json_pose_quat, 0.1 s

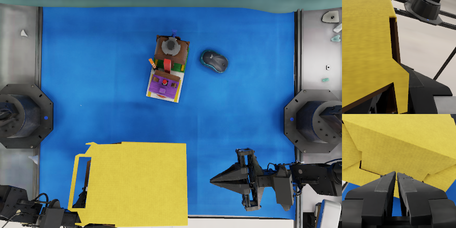R -159 -129 156, -13 99 -8, 99 13 0, 0. L -267 129 165, -15 -98 -14, -94 10 33, 3. Camera 3 -3 722, 2 0 -100, 2 -100 0
{"right": {"position": [-0.159, -0.129, 0.156], "rotation": [0.510, -0.484, -0.554, -0.447], "gripper": 0.000}, "left": {"position": [-0.267, 0.129, 0.165], "rotation": [0.563, 0.579, -0.484, 0.337], "gripper": 0.003}}

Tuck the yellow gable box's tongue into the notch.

{"right": {"position": [-0.150, -0.126, 0.192], "rotation": [0.519, -0.512, -0.559, -0.396], "gripper": 0.001}, "left": {"position": [-0.259, 0.126, 0.205], "rotation": [0.592, 0.597, -0.480, 0.249], "gripper": 0.000}}
